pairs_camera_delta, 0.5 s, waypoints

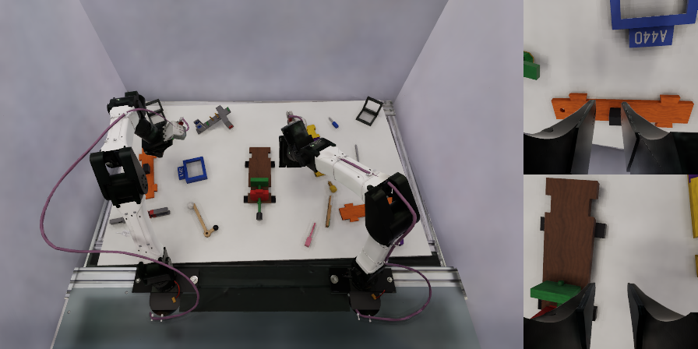R 87 -47 1008, -19 -13 97, 98 -4 19, 35. L -363 -85 1055, 34 36 87, 19 88 -44, 29. Camera 961, -1 -51 -86

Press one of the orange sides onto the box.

R: position x=+67 y=-49 z=+52 rotation rx=-5.8 ry=+4.0 rz=-8.6 grip=+1 | L: position x=-86 y=+27 z=-4 rotation rx=-5.3 ry=-4.7 rz=+1.8 grip=+1
